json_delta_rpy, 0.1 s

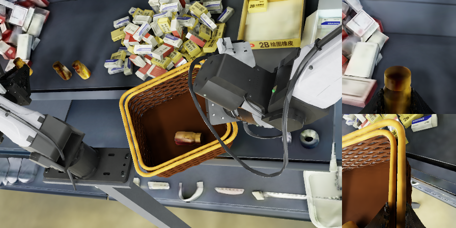R 116 30 73, 47 62 -63, 40 -79 -47, 13. L 225 551 53, 99 1 -16, 2 -100 4, 24. Camera -255 -194 699, 44 40 -81, 17 -92 -36

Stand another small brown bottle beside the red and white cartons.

{"right": {"grip": 0.00}, "left": {"position": {"x": 0.7, "y": 0.1, "z": -3.0}, "grip": 0.00}}
